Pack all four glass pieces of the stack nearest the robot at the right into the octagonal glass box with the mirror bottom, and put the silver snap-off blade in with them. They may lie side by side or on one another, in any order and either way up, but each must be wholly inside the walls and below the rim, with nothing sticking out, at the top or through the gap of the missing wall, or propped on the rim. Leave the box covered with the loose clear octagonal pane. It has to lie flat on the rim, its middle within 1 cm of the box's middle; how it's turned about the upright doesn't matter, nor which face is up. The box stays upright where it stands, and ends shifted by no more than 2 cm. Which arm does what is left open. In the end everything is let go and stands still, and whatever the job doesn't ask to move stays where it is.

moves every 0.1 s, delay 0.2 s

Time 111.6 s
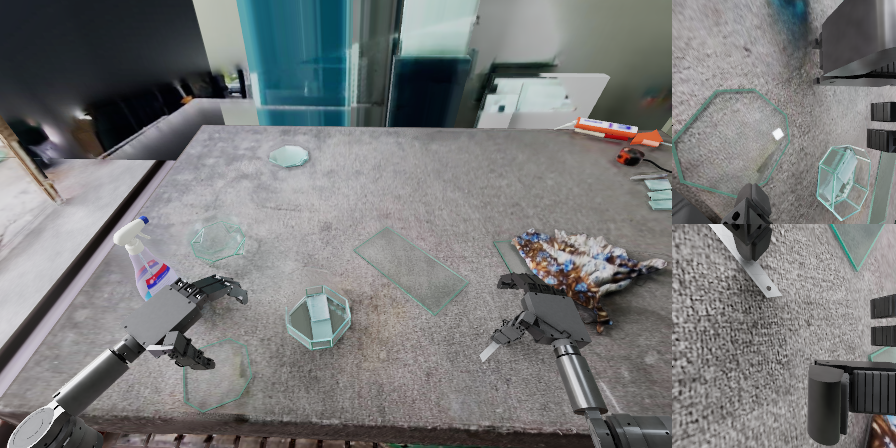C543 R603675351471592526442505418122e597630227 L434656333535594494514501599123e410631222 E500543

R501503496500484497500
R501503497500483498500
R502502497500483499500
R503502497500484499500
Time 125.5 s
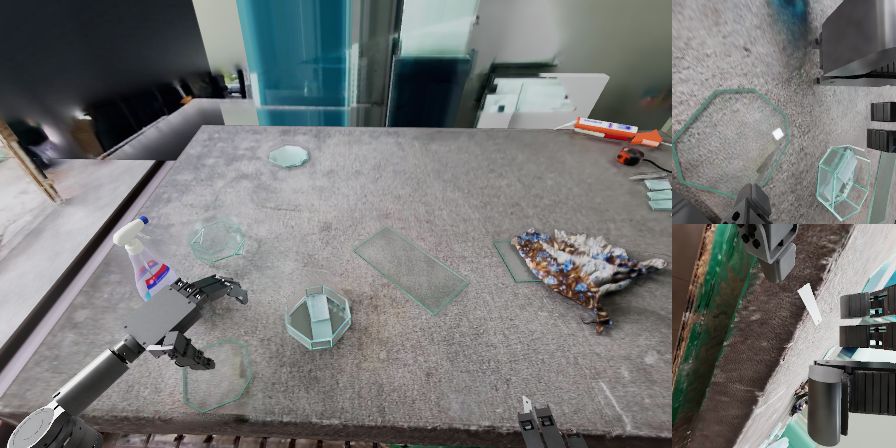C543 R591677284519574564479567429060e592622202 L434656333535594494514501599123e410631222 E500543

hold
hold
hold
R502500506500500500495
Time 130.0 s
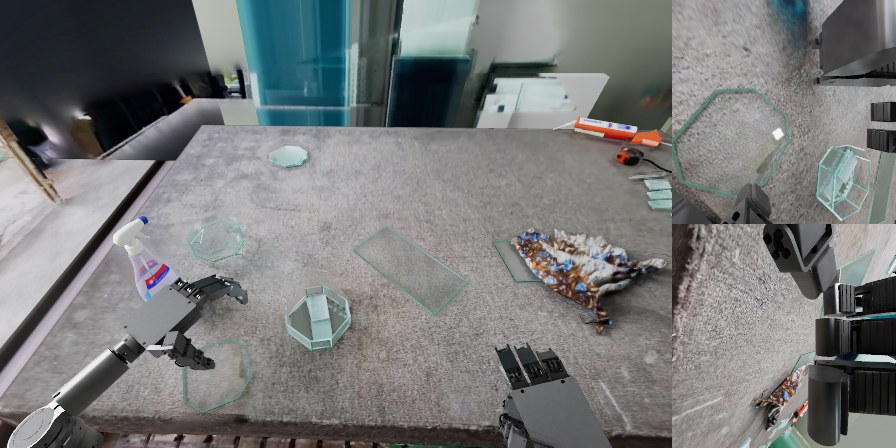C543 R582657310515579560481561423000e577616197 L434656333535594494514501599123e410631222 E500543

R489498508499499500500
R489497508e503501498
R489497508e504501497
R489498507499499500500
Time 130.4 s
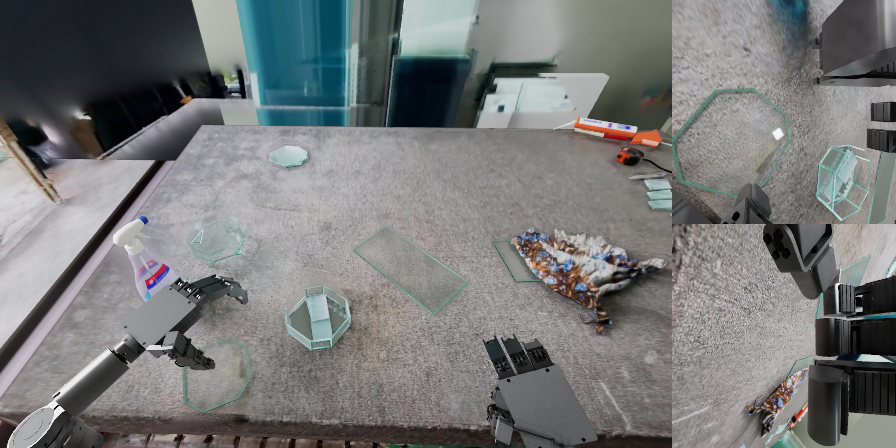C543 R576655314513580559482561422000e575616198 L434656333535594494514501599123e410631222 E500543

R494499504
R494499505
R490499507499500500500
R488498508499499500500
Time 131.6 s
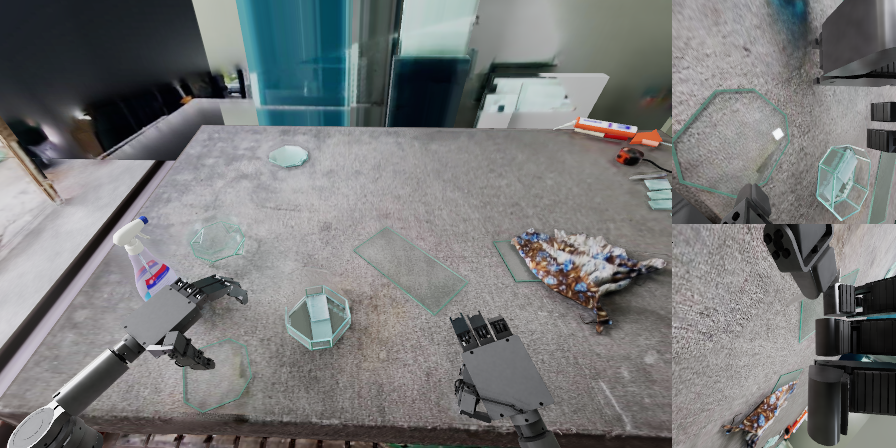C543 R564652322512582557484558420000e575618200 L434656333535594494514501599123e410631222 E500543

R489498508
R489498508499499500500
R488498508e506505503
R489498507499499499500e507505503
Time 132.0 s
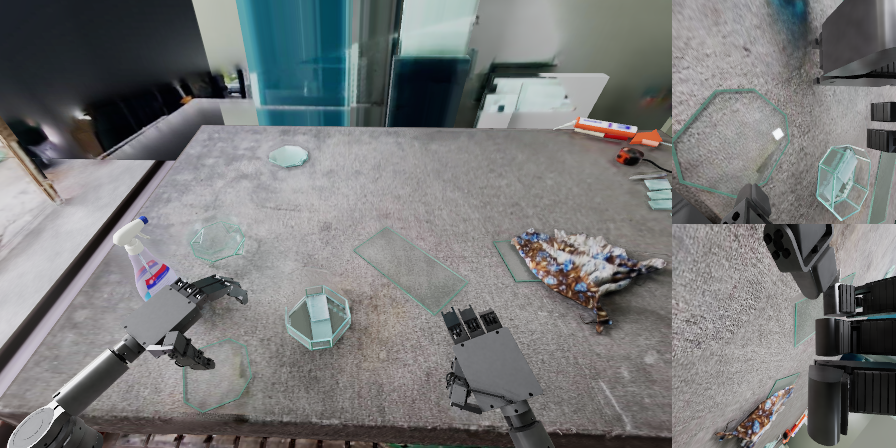C543 R560651325510582556485557419000e576619201 L434656333535594494514501599123e410631222 E500543

R489498507
R489498508499498500500
R493499505
R493500504
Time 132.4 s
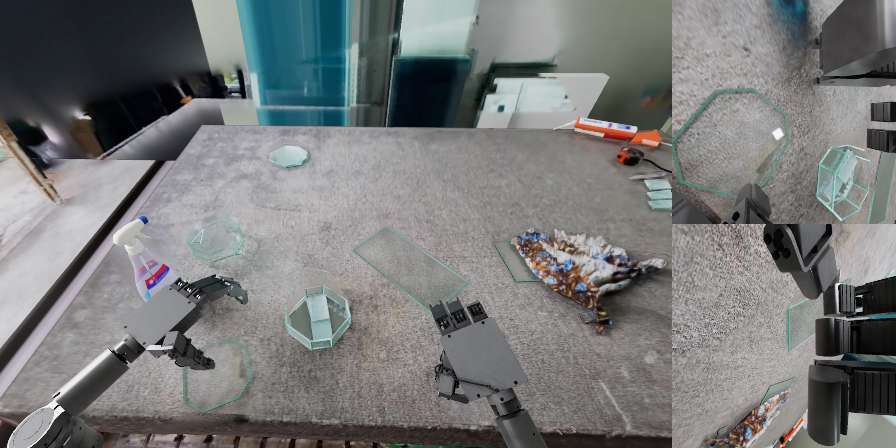C543 R555650329509583555487555418000e576620203 L434656333535594494514501599123e410631222 E500543

R490499506500499500500
R488499507499498500500
R488499507
R488499507499499500500
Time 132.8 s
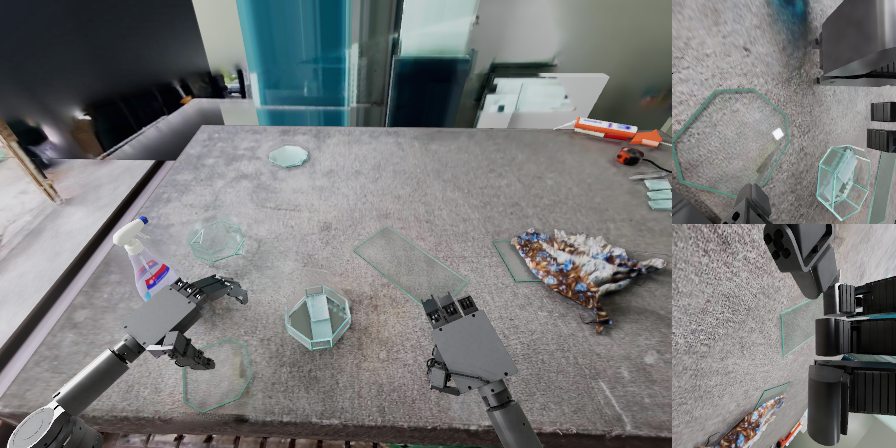C543 R552649330508583555488555418000e576621204 L434656333535594494514501599123e410631222 E500543

R488499507499498500500e506506507
R488499507e508507507
R488499507499498500500
R493500504
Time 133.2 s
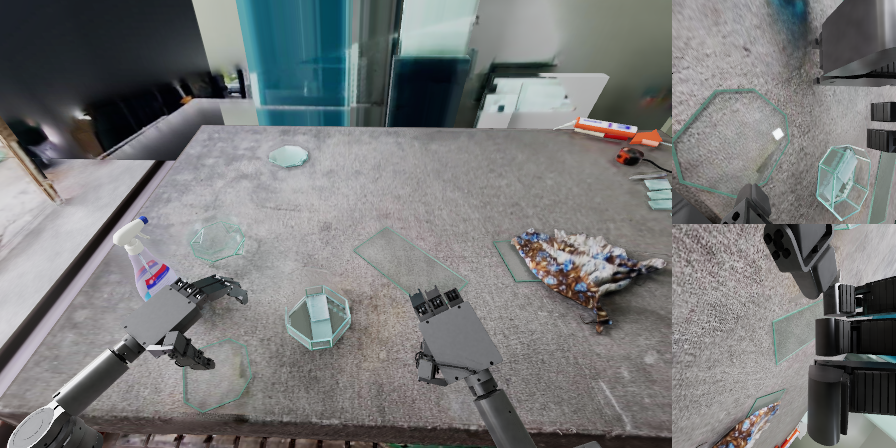C543 R546649333507584554490554417000e577623207 L434656333535594494514501599123e410631222 E500543

R493500504
R489500506499499500500
R487500507499498500500
R488499507499498500500
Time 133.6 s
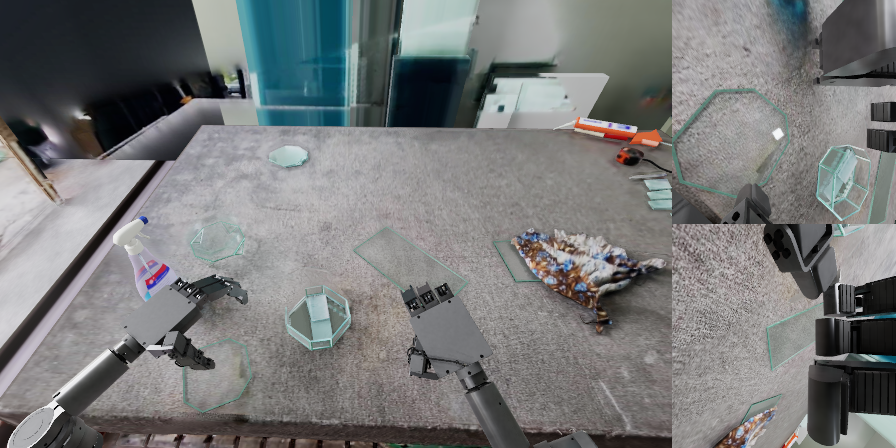C543 R543648336506585553491553416000e578624209 L434656333535594494514501599123e410631222 E500543

R488499506499498500500
R488500506499497499500
R488500506
R488500507499498500500
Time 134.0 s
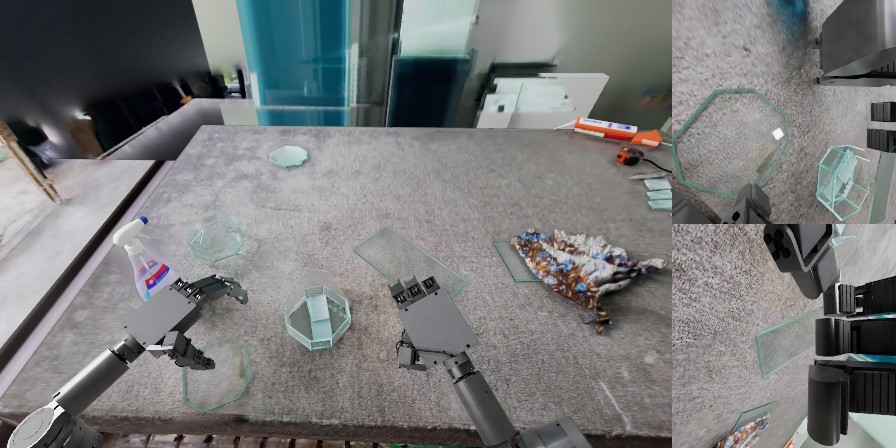C543 R537648338504586552494552415000e578626213 L434656333535594494514501599123e410631222 E500543

R492500504
R493500504
R489501505499498500500
R488500507
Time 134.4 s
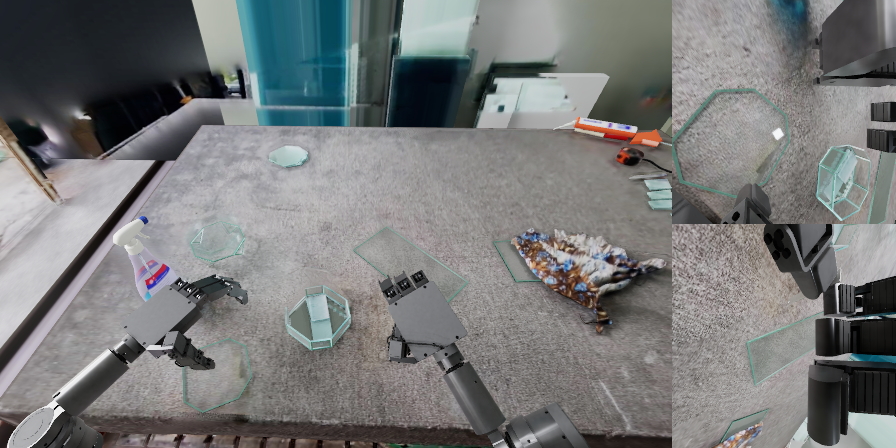C543 R533648340503586551496551414000e579627217 L434656333535594494514501599123e410631222 E500543

R488500507499498499500
R487499506499497500500
R488500506
R488500507499498499500
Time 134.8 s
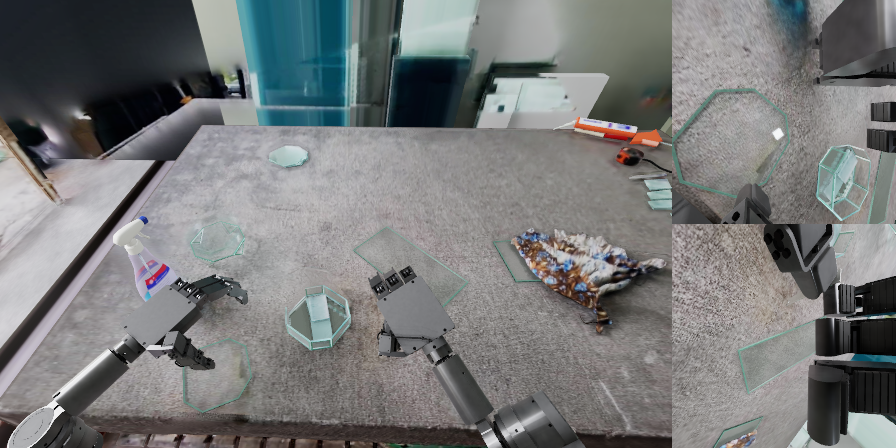C543 R527647343501587549499549413000e579628221 L434656333535594494514501599123e410631222 E500543

R488499507499498499500
R493500504
R493501504500498500500
R489500505
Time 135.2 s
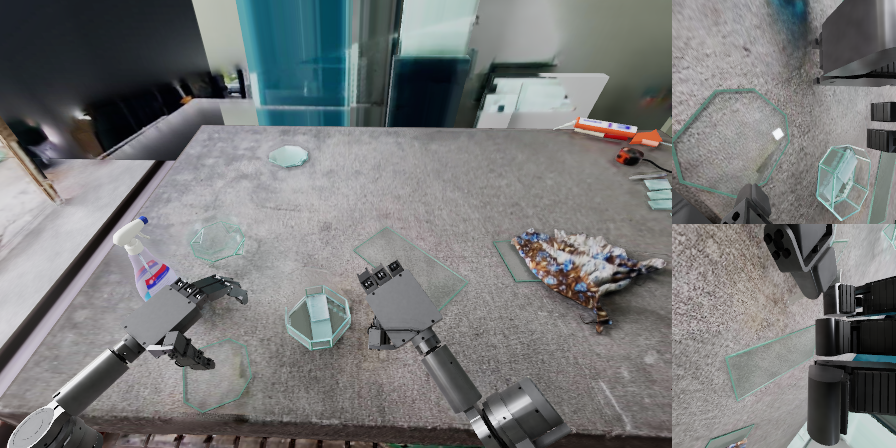C543 R522647345500588548502548412000e579629226 L434656333535594494514501599123e410631222 E500543

R488499507499498500500
R487499507498498500500e501502513
R488500507499498500500
R488501506499498500500
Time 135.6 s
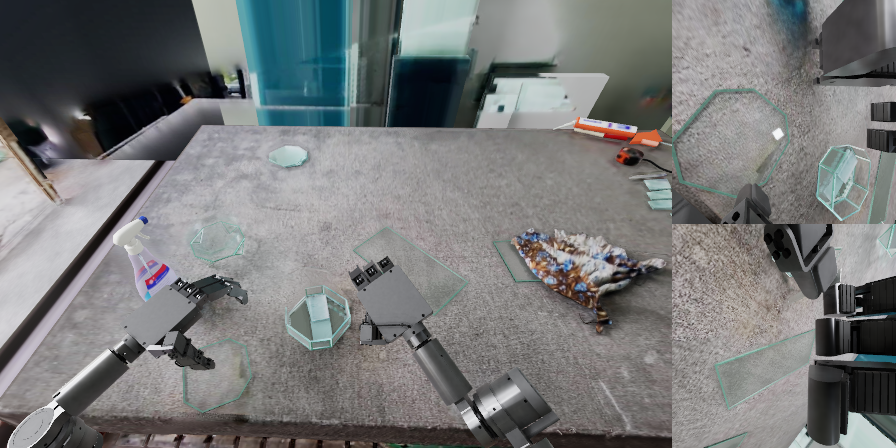C543 R517647348499588547504547412000e578629230 L434656333535594494514501599123e410631222 E500543

R488499506499498500500
R488499507499498500500
R492500504
R492500504500498500500
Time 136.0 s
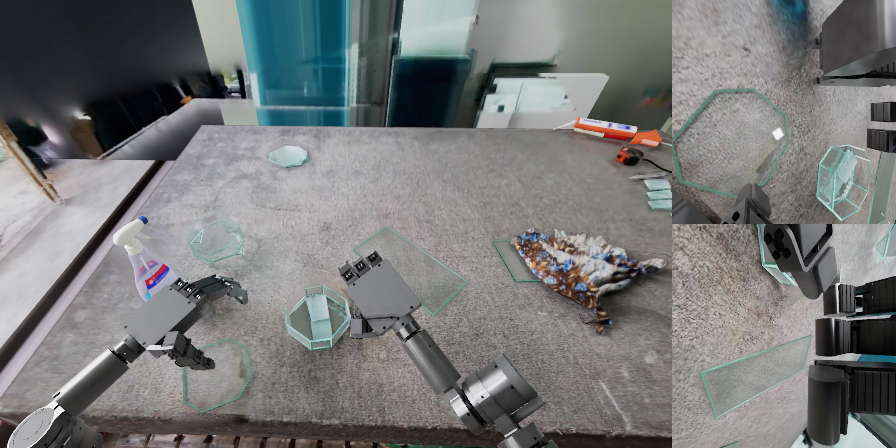C543 R512647351497589546507546411000e578629234 L434656333535594494514501599123e410631222 E500543

R489500506
R488499507499498500500
R487499506499498500500e501500514
R488500506499498499500
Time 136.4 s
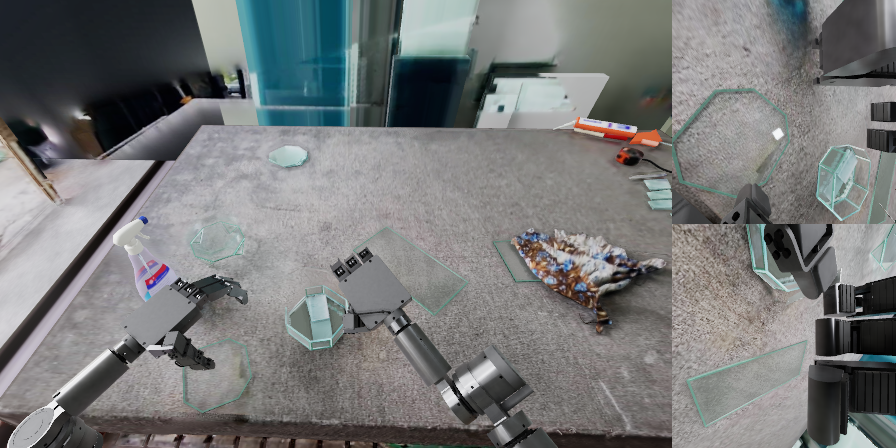C543 R509647352496589545509545411000e577629238 L434656333535594494514501599123e410631222 E500543

R487500506498497501500
R488499507
R488500506499498500500
R492500504
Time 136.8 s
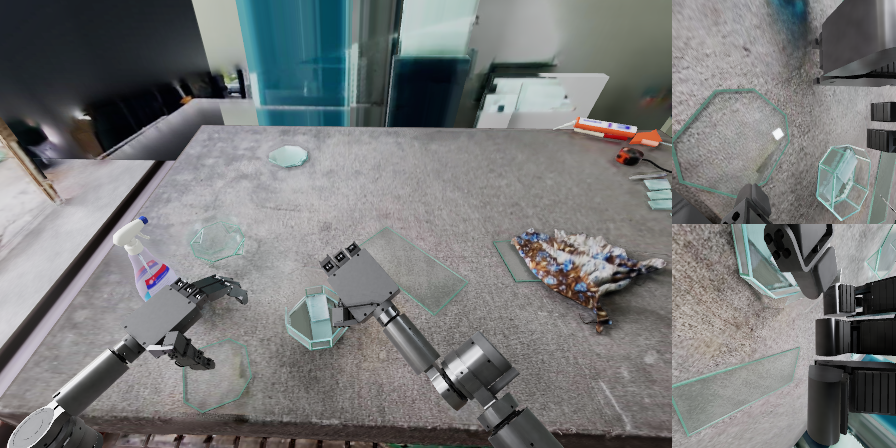C543 R503647355495590543512543411000e577628245 L434656333535594494514501599123e410631222 E500543

R494499504
R492500504500498500500
R491500505
R492499505500499500500
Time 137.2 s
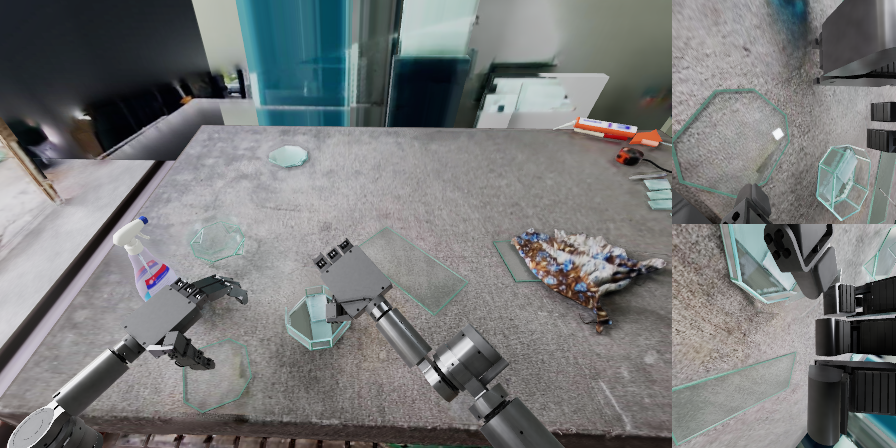C543 R499647357494590542514543411000e575627247 L434656333535594494514501599123e410631222 E500543

R492499504499499500500
R493500503
R494501503500499500500
R495500503
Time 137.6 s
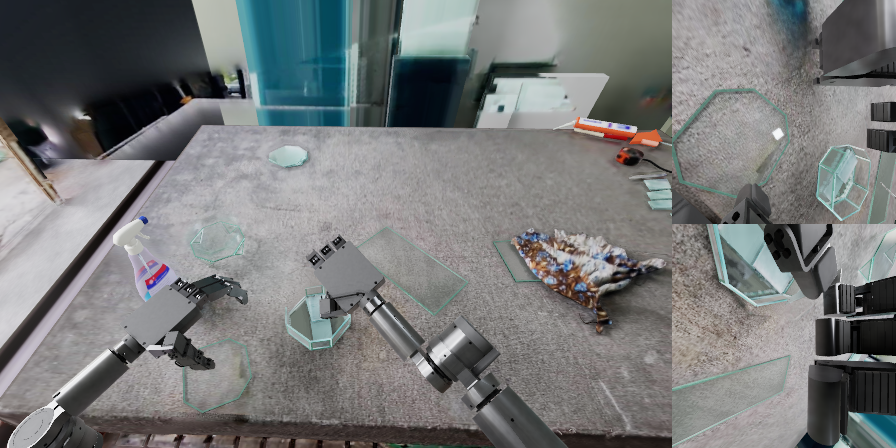C543 R496646358493591541516542411000e574626251 L434656333535594494514501599123e410631222 E500543

R496499503499499500500
R496500502
R496500502
R496500502500499500500
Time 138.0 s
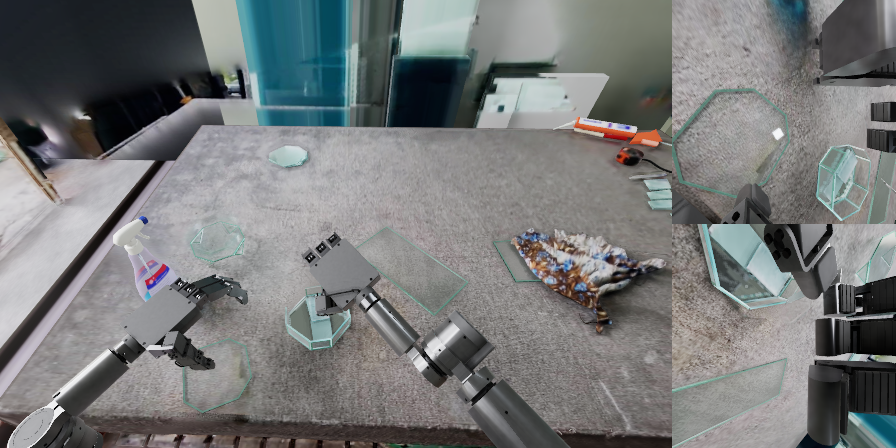C543 R494646360492591541517542411000e573625253 L434656333535594494514501599123e410631222 E500543

R497500502
R497500502
R497501501
R498500501
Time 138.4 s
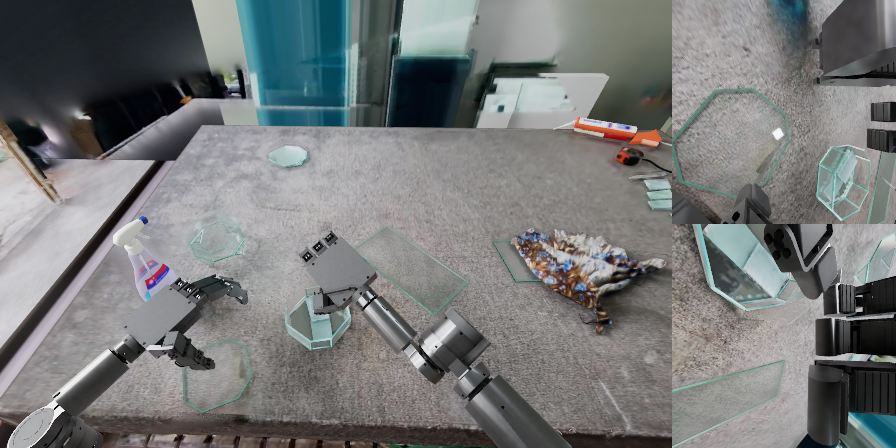C543 R492646360492591540518541411000e572625254 L434656333535594494514501599123e410631222 E500543

R498500501500499500500
R498500501
R498500501
R498501501
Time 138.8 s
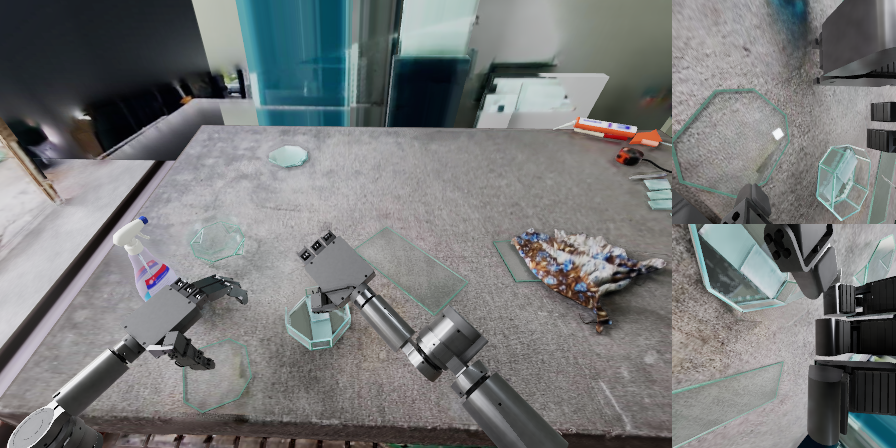C543 R492646361492591540518541411000e571624255 L434656333535594494514501599123e410631222 E500543

R497500501
R497500501499499500500
R498500501
R499501502
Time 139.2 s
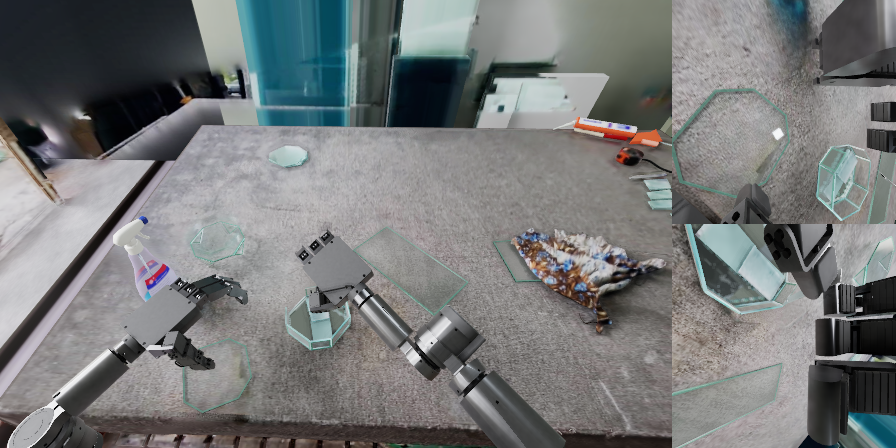C543 R490646361491591540519541411000e571624256 L434656333535594494514501599123e410631222 E500543

R498501501
hold
hold
hold
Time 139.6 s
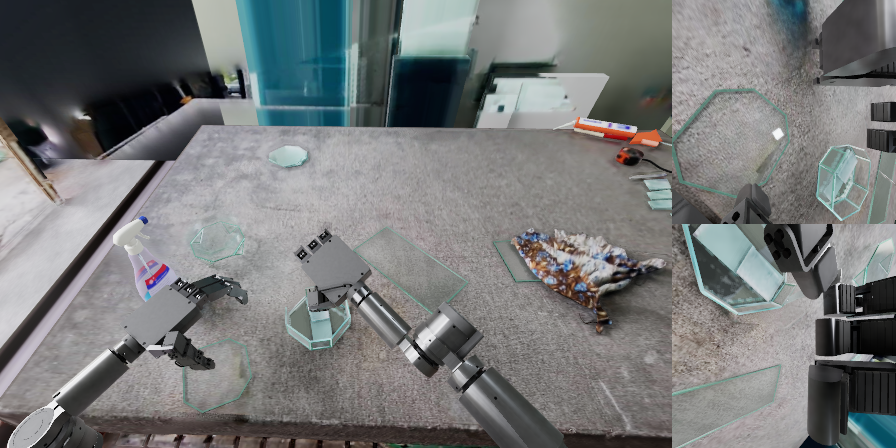C543 R489646361491592539519540410000e571623257 L434656333535594494514501599123e410631222 E500543

hold
R499506501500498500500
R498511501500496500500
R498511501500496500500
R498510501500497499500
R498509501500497500500
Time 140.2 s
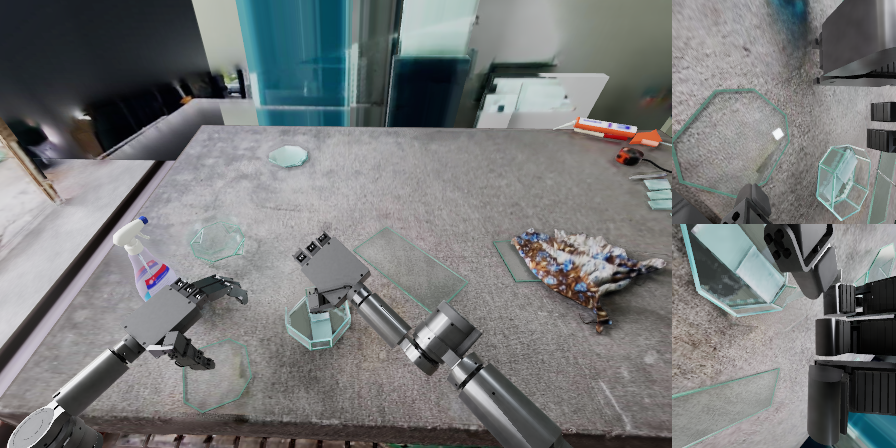C543 R489649362490592539523540411000e571623259 L434656333535594494514501599123e410631222 E500543

R499506501
R499505500500499500500
R499507500500498500500
R499507501
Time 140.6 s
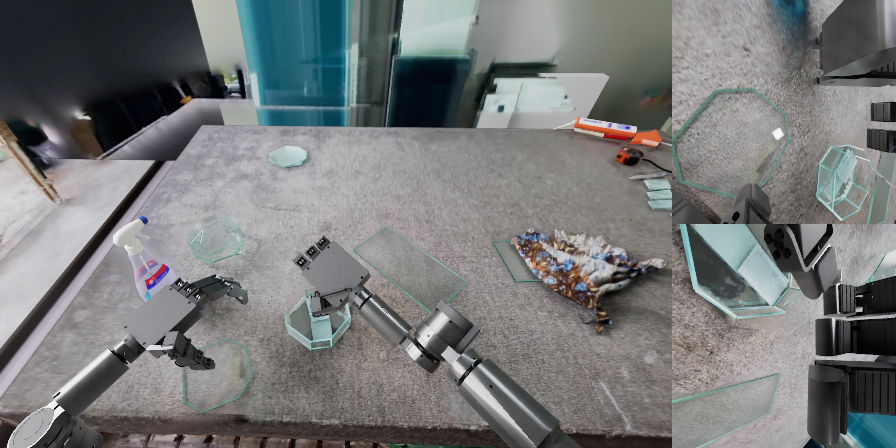C543 R488652362488592538526540412000e572622261 L434656333535594494514501599123e410631222 E500543

R499506501501499500500
R499505500500498500500
R499505500e505500507
R500503501
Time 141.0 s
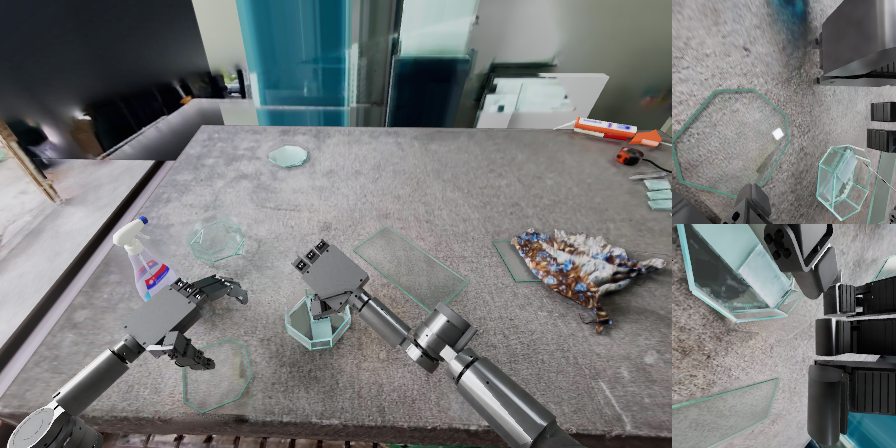C543 R488654362487592538528540413000e571621263 L434656333535594494514501599123e410631222 E500543

R500504500
R500504500
R500504499
R500503500
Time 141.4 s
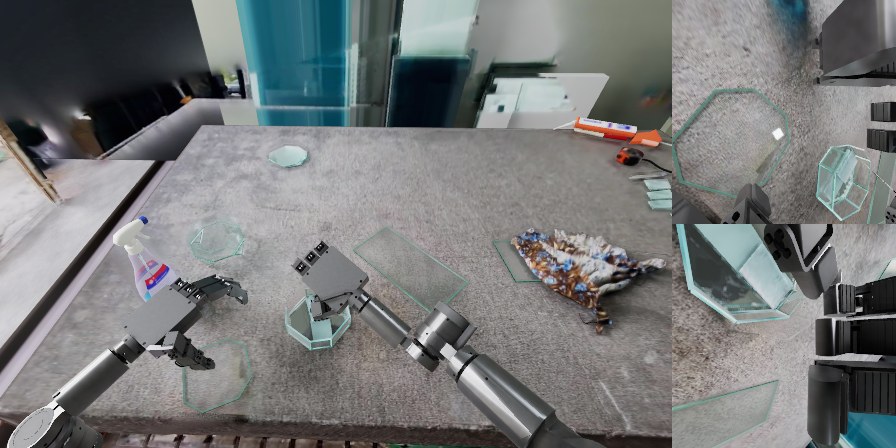C543 R488656362487592538529540413000e572620264 L434656333535594494514501599123e410631222 E500543

R500503500
R500503500
R500503500
R500503500
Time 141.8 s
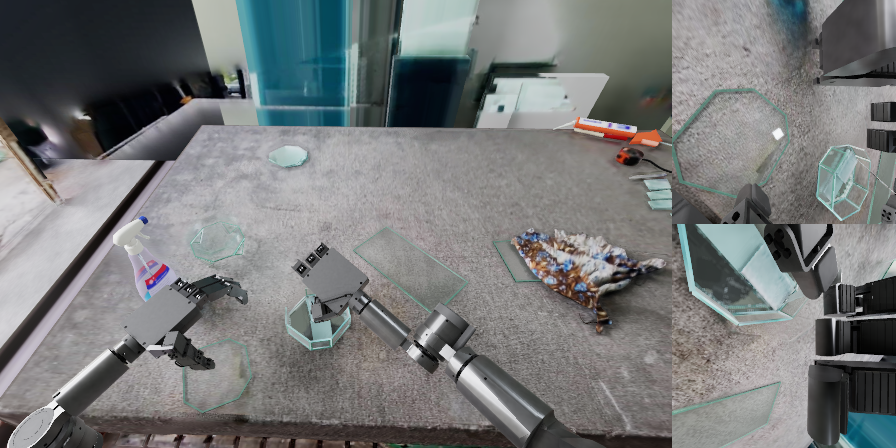C543 R488657362487592538529540413000e571620265 L434656333535594494514501599123e410631222 E500543

R500503500
R500503500
R500503500e504500505
R500503500e504500505
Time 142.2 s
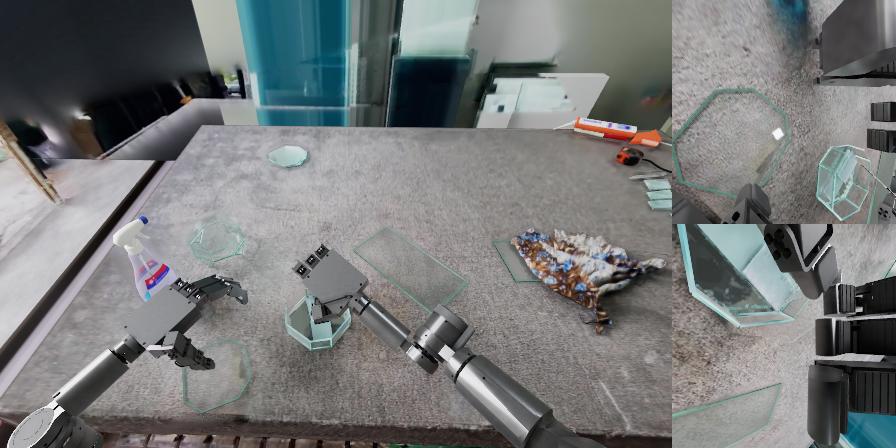C543 R488658362487592538529540413000e571620265 L434656333535594494514501599123e410631222 E500543

R500503500
R500503500
R500503500
R500502500
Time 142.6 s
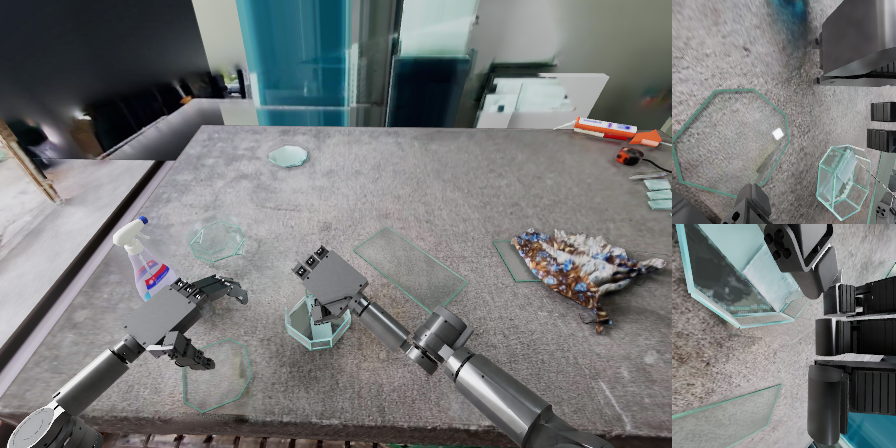C543 R488659362487591538529541413000e572619266 L434656333535594494514501599123e410631222 E500543

hold
hold
hold
hold
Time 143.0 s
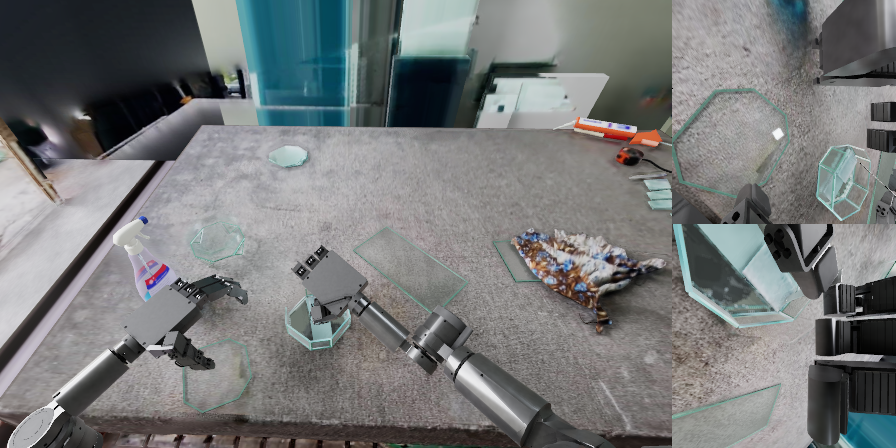C543 R487659362487591539529541413000e571619267 L434656333535594494514501599123e410631222 E500543

R500503498500500500508
R500504496
R500504495
R501504495
R501504496
R500504496
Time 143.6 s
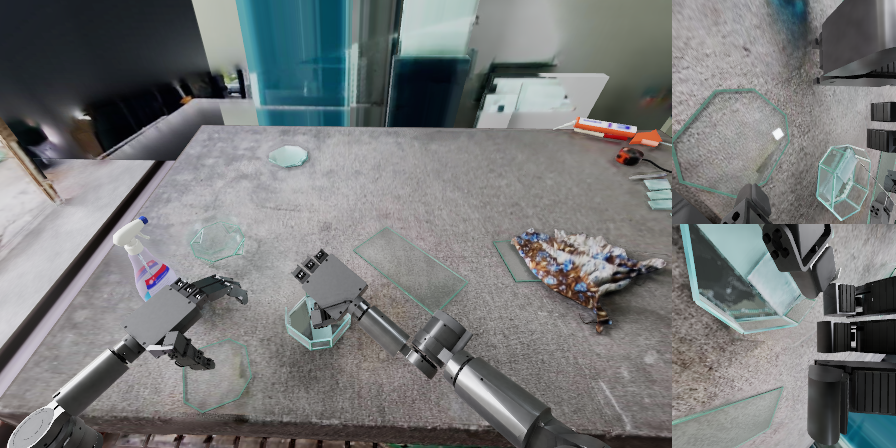C543 R487660360487591539529541413000e571620265 L434656333535594494514501599123e410631222 E500543

R500503496
R500502498
R501503498
R500503498
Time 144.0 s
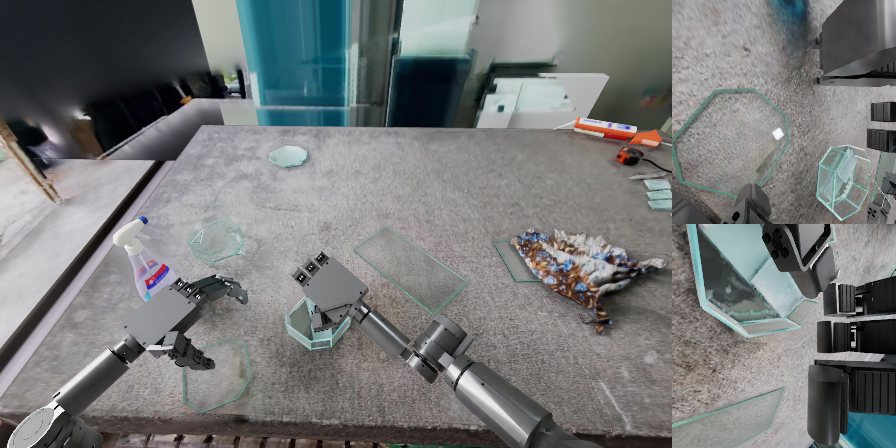C543 R488661359487591539529541413000e571620264 L434656333535594494514501599123e410631222 E500543

R500503498
R501503498e505502502
R501503498e505502502
R501504498
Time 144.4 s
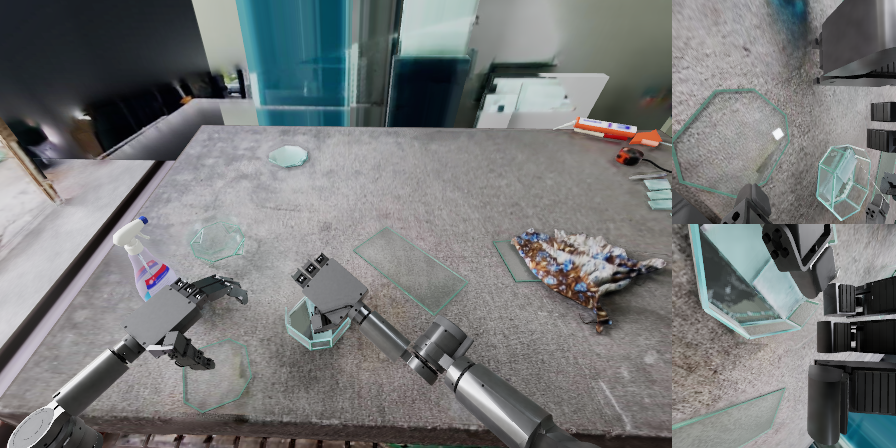C543 R488661359487591540529542414000e571620264 L434656333535594494514501599123e410631222 E500543

R500503498
R500503498
R500504498
R500504498
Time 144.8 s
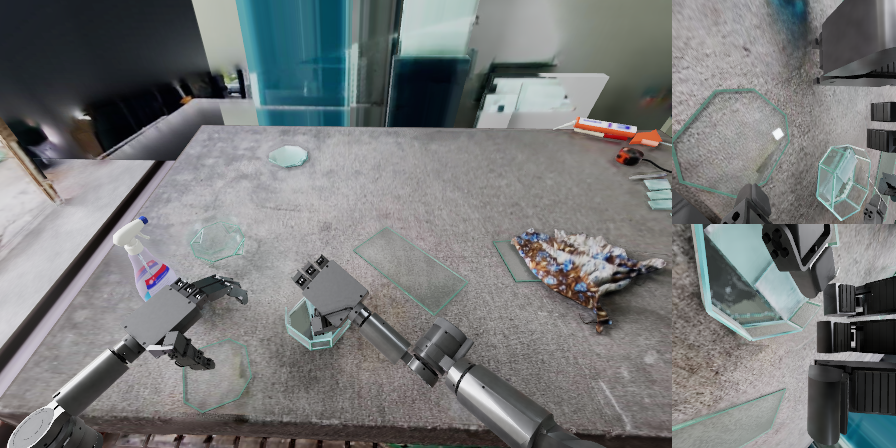C543 R488662358487591540529542414000e572621264 L434656333535594494514501599123e410631222 E500543

R501504498
R501503498
R500504497
R500504497
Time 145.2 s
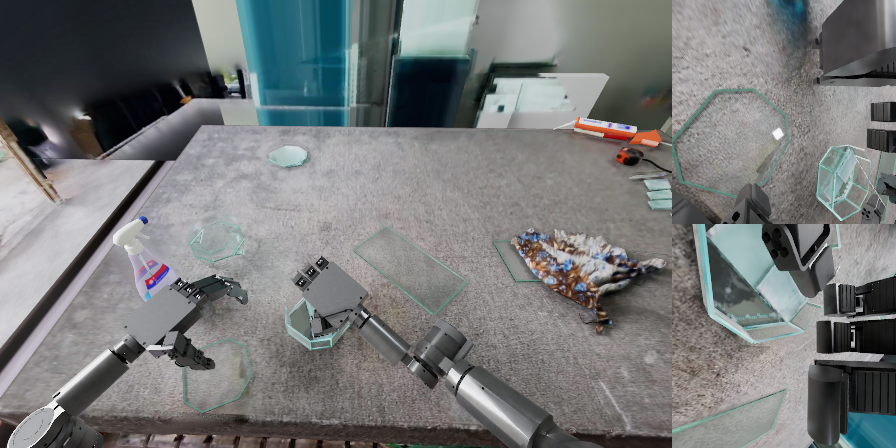C543 R488662357487591540529542414000e572621264 L434656333535594494514501599123e410631222 E500543

R501503498
R500502499
R500502500
R500502500
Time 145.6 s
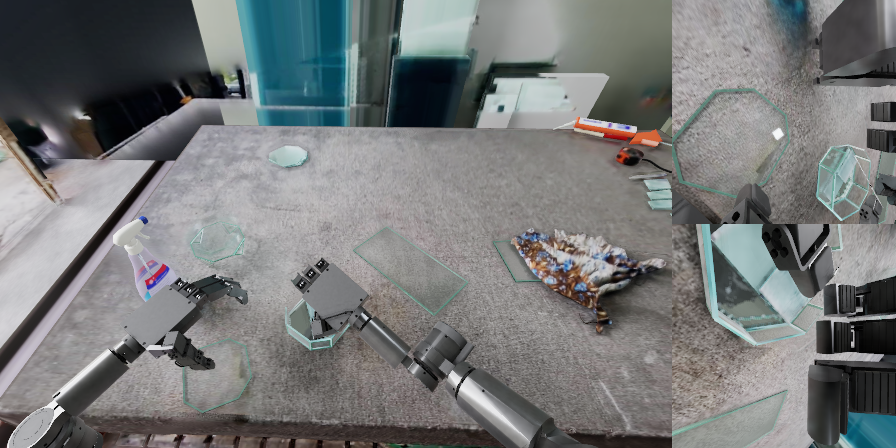C543 R488663357487591540529542414000e572621263 L434656333535594494514501599123e410631222 E500543

R501502500
R501502499
R500502499
R500502500
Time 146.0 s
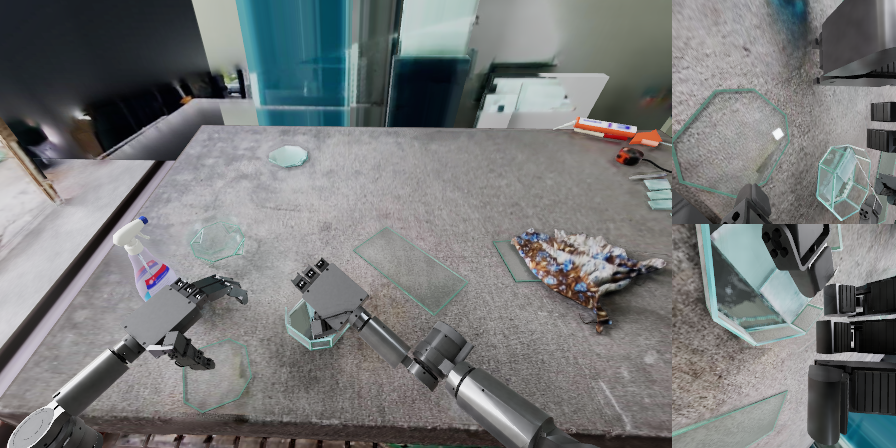C543 R488663357487591540529542414000e572621263 L434656333535594494514501599123e410631222 E500543

R501502500
R501502499
hold
R500502500
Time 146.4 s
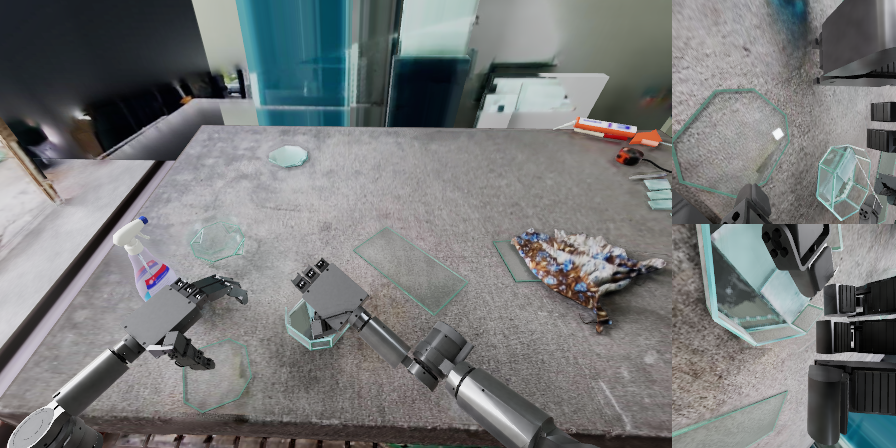C543 R488663357487591540529542414000e572621263 L434656333535594494514501599123e410631222 E500543

R500502500
hold
hold
R500501499500500500514
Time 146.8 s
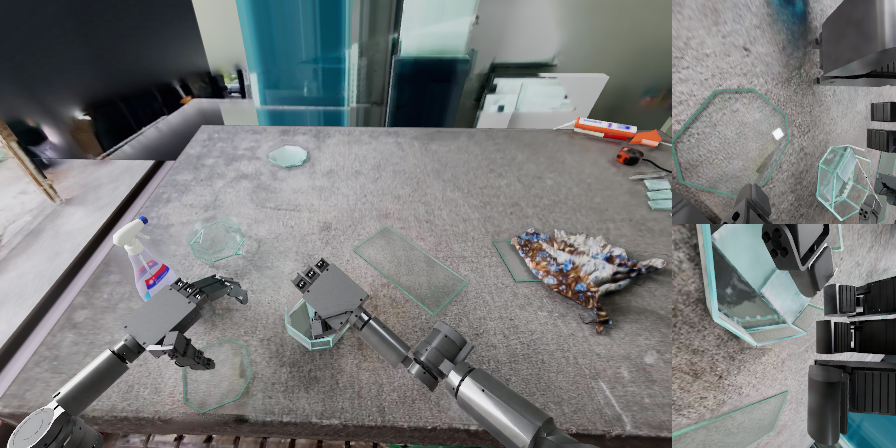C543 R488663357487591539529542414000e572621263 L434656333535594494514501599123e410631222 E500543

R500500499500500500507
R500499500
R500497500
R500501498500500500509
R501506495500500500506
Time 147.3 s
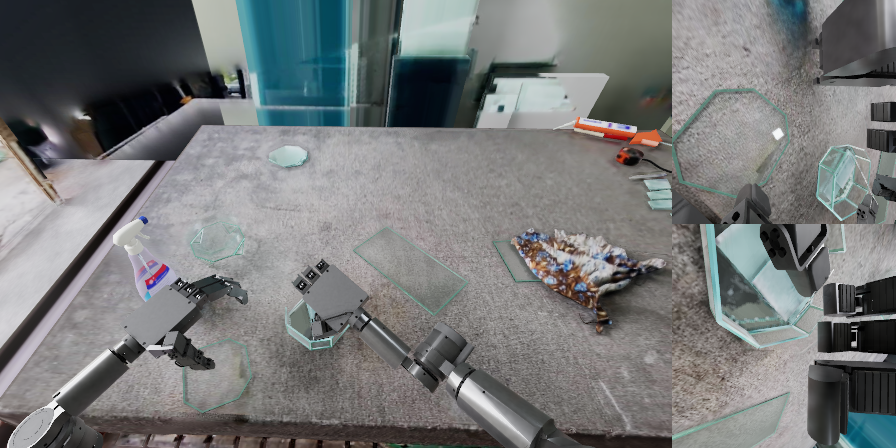C543 R488663356487591539529541413005e572621263 L434656333535594494514501599123e410631222 E500543

R501507495
R500506495
R500506495
R500506495
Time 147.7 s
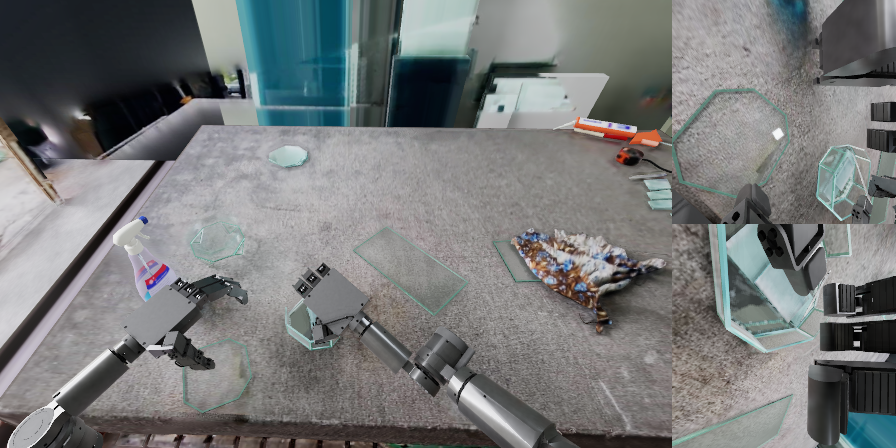C543 R488665355487591538529541413009e572622262 L434656333535594494514501599123e410631222 E500543

R500506496
R500506496
R500502493500500500505
R501498490500500500506e509509490
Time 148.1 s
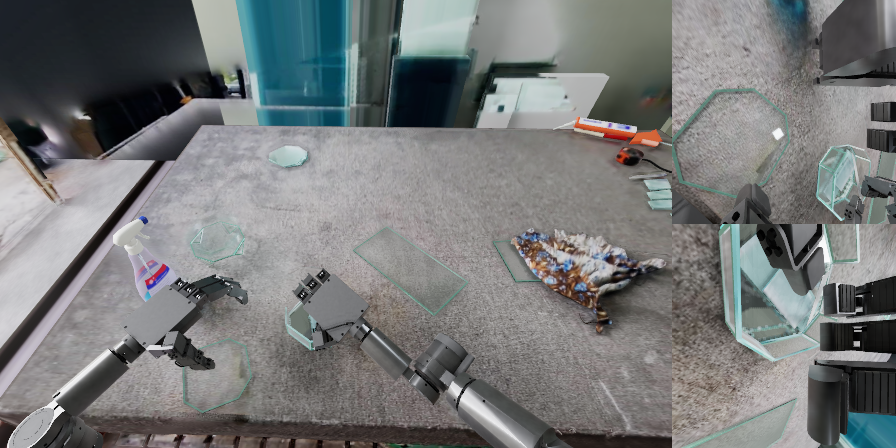C543 R488668353487591538528541413010e572622261 L434656333535594494514501599123e410631222 E500543

R501497490e510509489
R502498490
R501489491500500500508
R501482491500500499508
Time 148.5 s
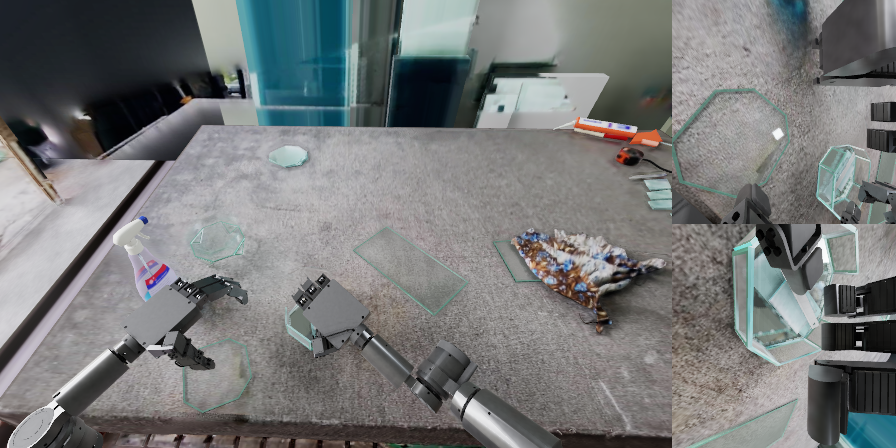C543 R488667349487591539529541413013e575625257 L434656333535594494514501599123e410631222 E500543

R507477492499500499514
R513476492498500499511
R525474492496500499520
R533473490495500499516
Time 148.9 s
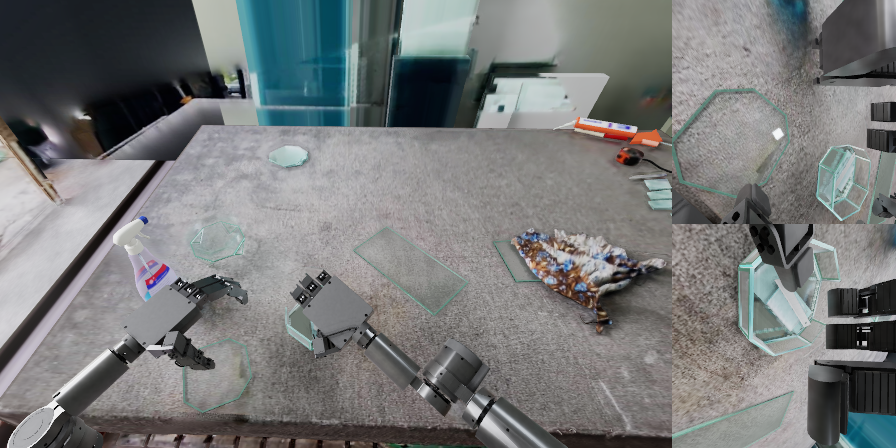C543 R490658345488592538529540413027e582628252 L434656333535594494514501599123e410631222 E500543

R528485493496499500525
R517495496496499501520
R514499498496499501509
R513498498497499501500
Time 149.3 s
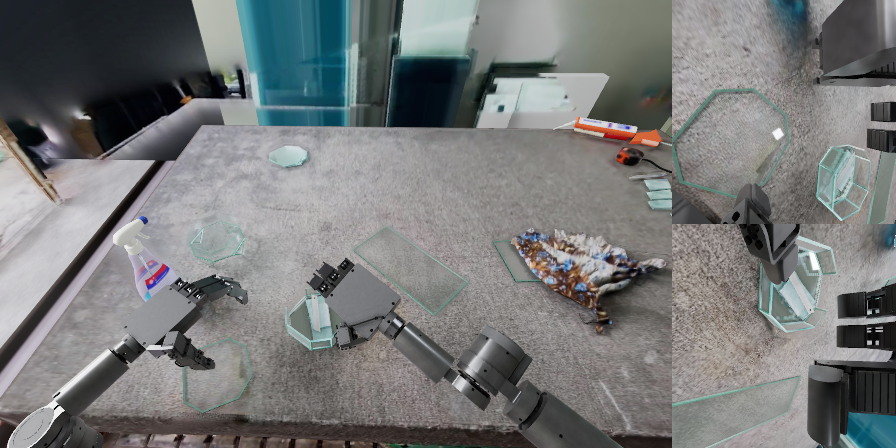C543 R502650342488594531530533410061e599631254 L434656333535594494514501599123e410631222 E500543

R514497498497499501500
R514497497497499502500
R513498498498500501500
R513500498497500501521
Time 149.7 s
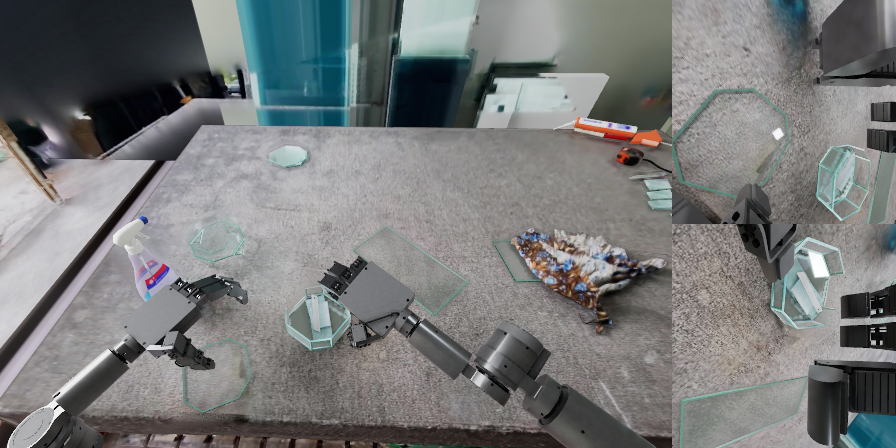C543 R508648341485595526530530409061e606630256 L434656333535594494514501599123e410631222 E500543

R513501498496499502522
R514501498496499503510
R515501499496499503500
R515501498496499502500
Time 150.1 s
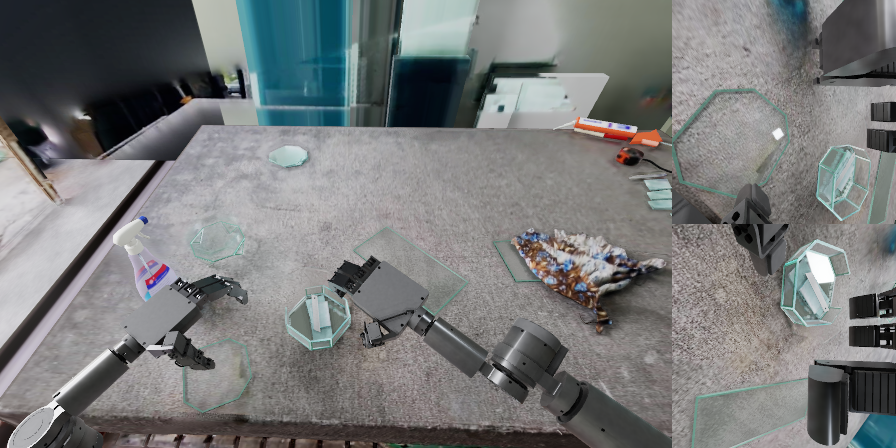C543 R513648340482596521530525408081e613629256 L434656333535594494514501599123e410631222 E500543

R514501498497499502500
R514501498497499502500
R512501499497499502500
R511501499497499502522
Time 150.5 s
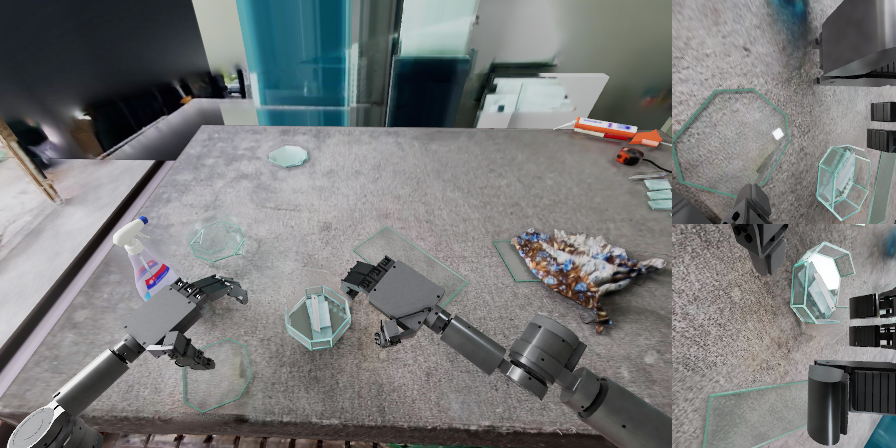C543 R518649340479596516531522407081e619627257 L434656333535594494514501599123e410631222 E500543

R513501498497499502522
R514501498496499502509
R514501498496499503500
R514501499497499503500
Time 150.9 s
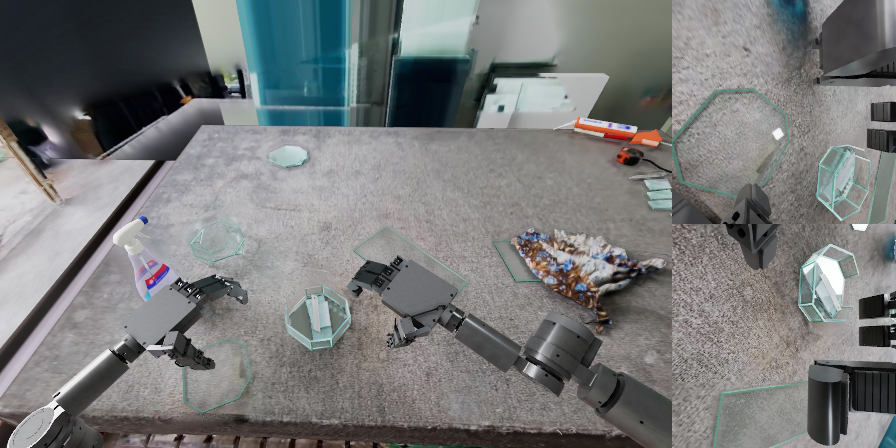C543 R523649339476596510531518407101e626625258 L434656333535594494514501599123e410631222 E500543

R514501498496499502500
R514501498496499502500
R512501499497499502500
R510501499498499502521e507498496
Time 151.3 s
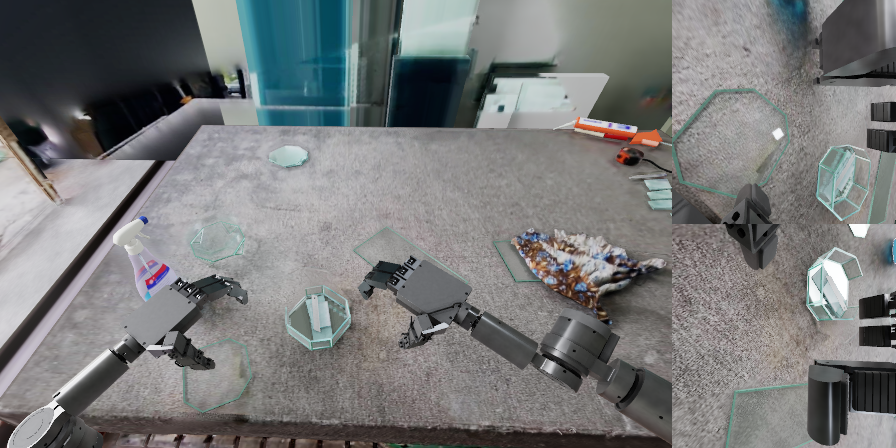C543 R529649338472596504532514406102e632622259 L434656333535594494514501599123e410631222 E500543

R510501499498499501521e505499495
R511502500500499499510
R510501500499499500500
R508501499
